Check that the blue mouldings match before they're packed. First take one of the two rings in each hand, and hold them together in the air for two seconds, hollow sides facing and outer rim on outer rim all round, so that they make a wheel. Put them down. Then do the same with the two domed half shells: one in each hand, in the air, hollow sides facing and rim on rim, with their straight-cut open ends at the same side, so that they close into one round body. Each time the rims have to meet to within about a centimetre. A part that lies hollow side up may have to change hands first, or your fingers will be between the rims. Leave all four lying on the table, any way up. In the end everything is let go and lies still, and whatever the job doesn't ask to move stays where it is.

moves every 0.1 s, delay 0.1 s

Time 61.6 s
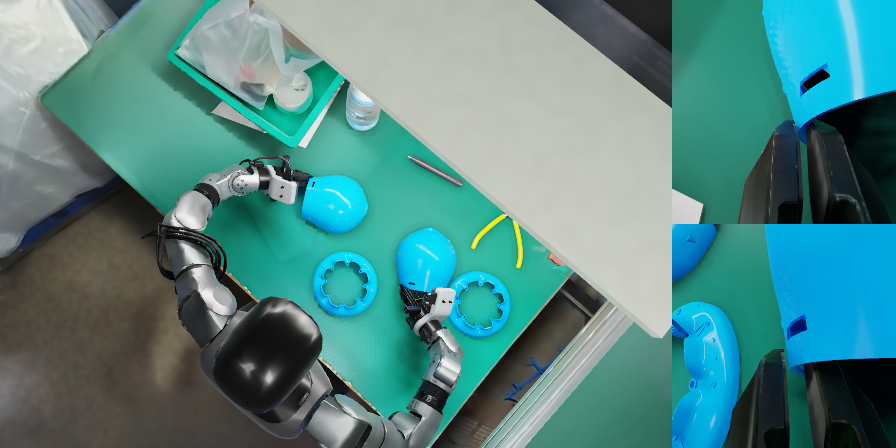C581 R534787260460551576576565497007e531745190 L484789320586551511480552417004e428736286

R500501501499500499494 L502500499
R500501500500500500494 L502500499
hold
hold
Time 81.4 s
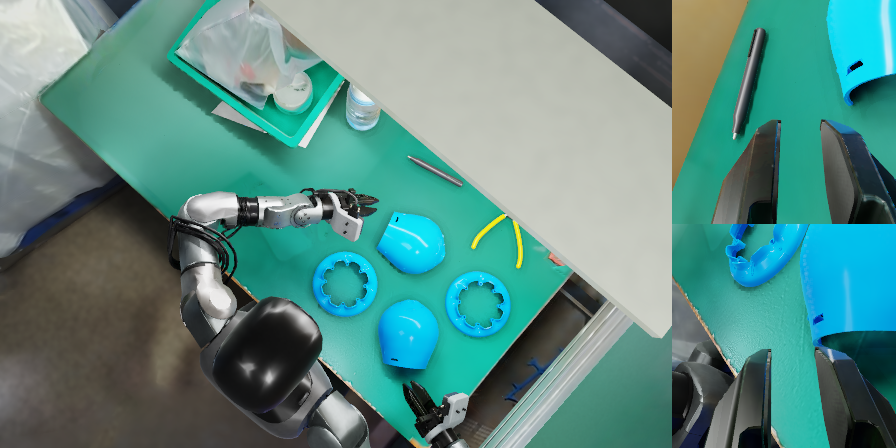C581 R534770210452545575572569505018e520723161 L519772302589544512478565427017e436733290

hold
hold
hold
hold
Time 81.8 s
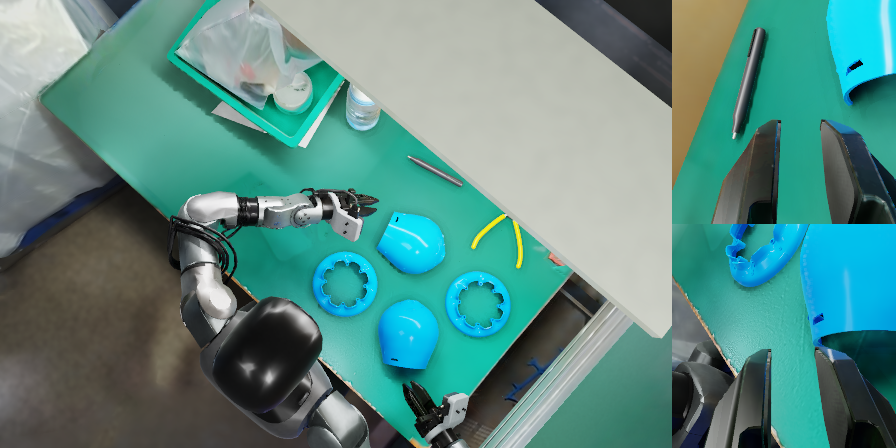C581 R533770210452545575572569505018e520723161 L519772302589544512478565427017e436733290

hold
hold
hold
hold
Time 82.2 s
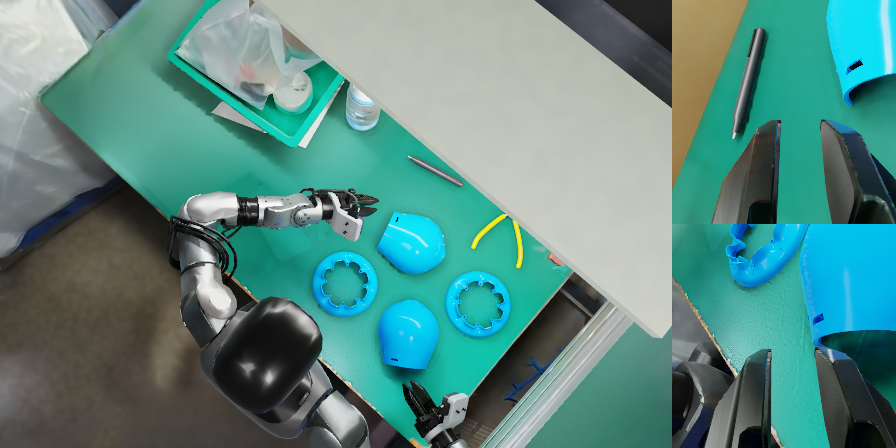C581 R533770210452545575572569505018e520723161 L519772302589544512478565427017e436733290

done
